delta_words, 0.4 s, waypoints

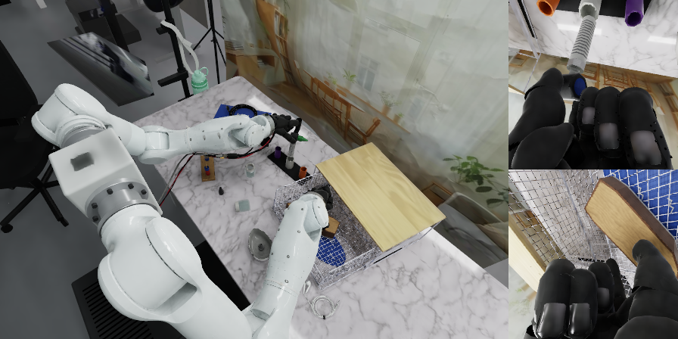R 212 839 454, -2 100 3, -51 1 -86, 31, tips -1 -123 193, 17 -153 191, 11 -119 114, 15 -111 103, 21 -115 96. L 154 775 739, 59 79 -17, 31 -3 95, 26, tips -28 136 201, -20 163 200, -11 118 119, -7 114 105, 2 117 92. Camera 964, 0 80 60, 100 0 0

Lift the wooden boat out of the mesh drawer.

R right 8 down 7 near 4 tipnear 1 ccw 1 tipright 1 open 3t500500500r500500500 L down 2 near 1 tipnear 1 close 26t500500500
